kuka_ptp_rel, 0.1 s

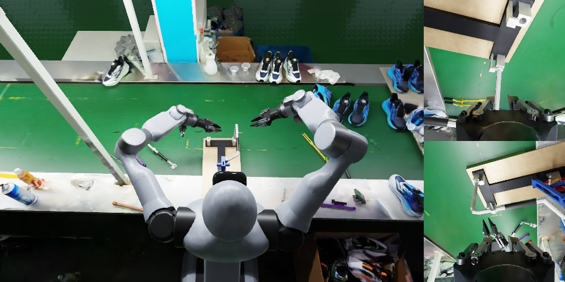R joints -94 -69 32 85 -66 -10 57, 547 -143 356, 16 66 -73, -97 24 0, 29. L joints 142 57 -83 -66 93 -4 -46, 630 20 184, 17 -77 -61, 96 27 -9, 24. Camera -192 33 1330, 54 2 -84, 3 -100 -1

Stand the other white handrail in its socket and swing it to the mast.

R: GRIP(28.9)
L: PTP_REL {A1 0.56, A2 -2.98, A3 0.03, A4 -2.69, A5 -1.57, A6 0.07, A7 2.36}
L: GRIP(23.7)
